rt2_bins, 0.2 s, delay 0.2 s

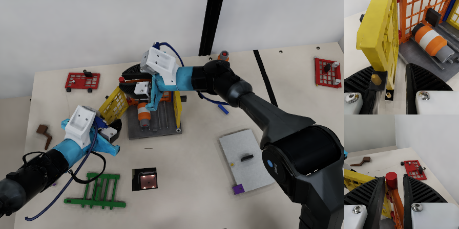R 478 56 144, 28 90 -33, 96 -29 0, 22. L 405 116 61, 66 -48 -58, -58 -81 0, 25. Camera 119 -21 686, 41 -5 -91, -13 -99 0

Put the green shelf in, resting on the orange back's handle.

0 128 128 127 128 128 128 190 128 128 128 128 128 128 187
